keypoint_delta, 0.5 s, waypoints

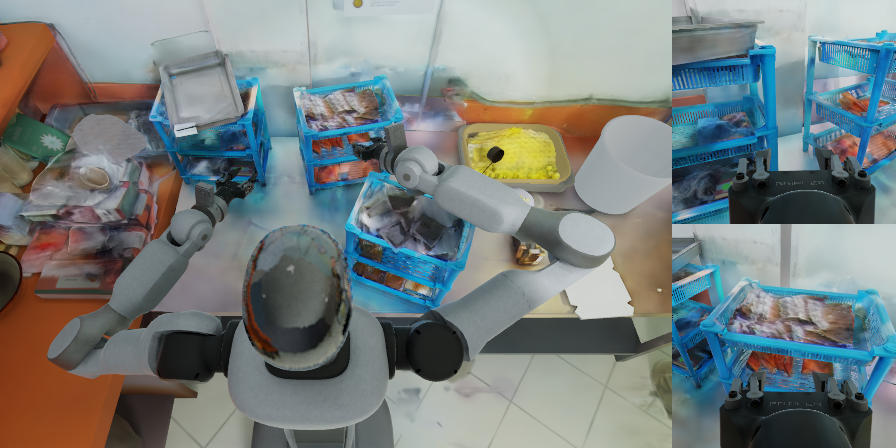R 78 867 789, -34 55 77, 91 0 40, 55. L -264 971 765, 32 34 89, 94 0 -34, 55. Camera 1193, 0 86 51, 100 0 0

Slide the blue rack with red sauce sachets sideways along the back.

R612547551513511505527511494 L625488513535490474537489501
